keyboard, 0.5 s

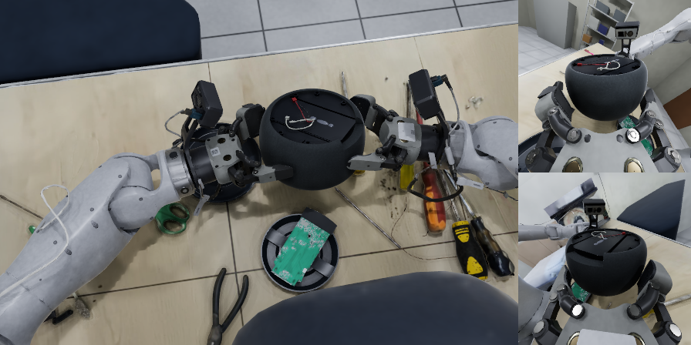R 129 719 304, -99 -5 11, 8 42 91, 121. L 35 721 293, 95 -5 32, 27 -43 -86, 121. Camera 856, 0 95 32, 100 0 0

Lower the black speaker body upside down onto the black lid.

R> d8 r4 s5 k18 e7 j7 x10 L> r3 s6 k16 q6 l10 x7
